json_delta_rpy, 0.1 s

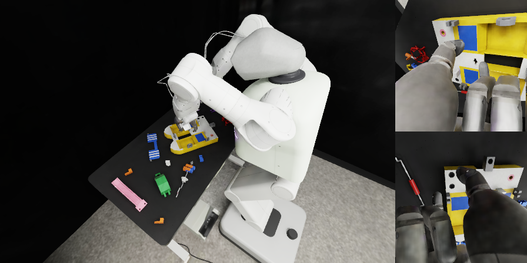R 459 -202 169, -20 -29 -94, -94 -23 27, 41, tips -49 -72 199, -48 -124 200, -24 -79 96, -4 -83 91, 16 -88 80. L 391 70 162, -38 -8 -92, 93 -3 -38, 39, tips -46 71 198, -46 120 199, -25 76 100, -5 79 94, 14 83 85. Camera -22 656 935, 36 -57 -74, -84 -54 0

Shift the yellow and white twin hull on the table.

{"right": {"position": {"x": 1.4, "y": 2.1, "z": -2.3}, "rotation": {"roll": 0.2, "pitch": -0.4, "yaw": 1.4}, "grip": 0.42}, "left": {"position": {"x": -0.3, "y": -5.2, "z": -2.3}, "rotation": {"roll": -0.8, "pitch": -0.5, "yaw": -0.9}}}
